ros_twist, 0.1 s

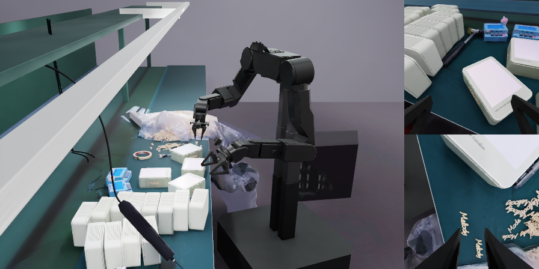R 300 -265 64, 13 9 -99, 90 -44 8, 30. L 435 241 120, 92 3 -40, 2 -100 -3, 99. Camera 984 1690 840, -32 -88 -34, -94 34 0

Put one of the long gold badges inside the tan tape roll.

right_twist: {linear: {x: -0.006, y: 0.016, z: -0.027}, angular: {x: -0.02, y: 0.11, z: 0.01}}
right_gripper: {position: 0.030}
left_twist: {linear: {x: 0.000, y: 0.000, z: 0.000}, angular: {x: 0.00, y: 0.00, z: 0.00}}
left_gripper: {position: 0.099}
